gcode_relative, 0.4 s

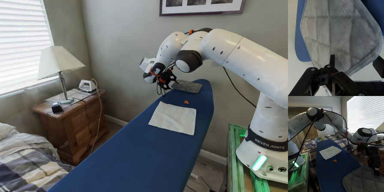R 494 -496 -4, -60 -50 -62, 47 41 -78, 67. Camera 209 596 434, 41 -80 -43, -89 -46 -1

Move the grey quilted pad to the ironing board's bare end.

G91 G1 X-0.1 Y-0.1 Z0.4 A0.1 B-0.4 C-0.1 S7.1
